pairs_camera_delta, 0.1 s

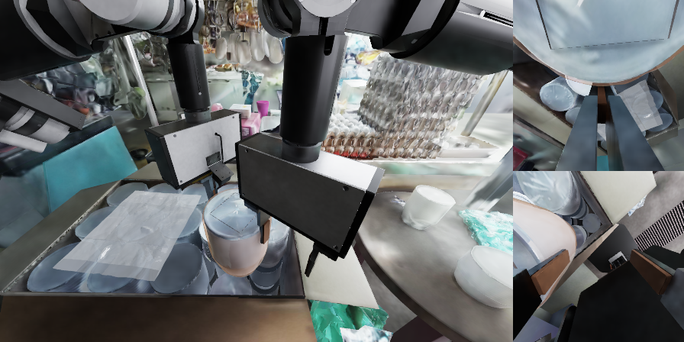R 45 120 265, 1 84 55, 77 35 -54, 72. L -88 58 357, 0 83 55, -64 43 -64, 0. Base. Camera 450, 0 -83 -55

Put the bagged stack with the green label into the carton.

R: position x=-1 y=+4 z=+2 grip=+1 | L: position x=+0 y=+5 z=+2 rotation rx=-0.1 ry=+0.0 rz=+0.0 | base forward=+0 left=+0 turn_left=+0.0
